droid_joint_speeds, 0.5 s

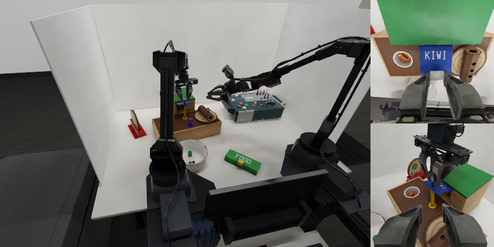R joints 32 2 38 -65 -26 50, 354 37 250, 45 79 -42, 87 -50 0, 28. L joints -18 25 -12 -4 84 -25, 421 148 209, -14 -3 -99, 13 -99 2, 23. Camera -402 323 664, 79 -17 -59, -21 -98 0

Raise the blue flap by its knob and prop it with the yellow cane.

[0.00, -0.01, 0.00, 0.00, 0.00, 0.01, 0.60, -0.02, -0.06, 0.12, 0.02, -0.11, -0.01, 0.82]
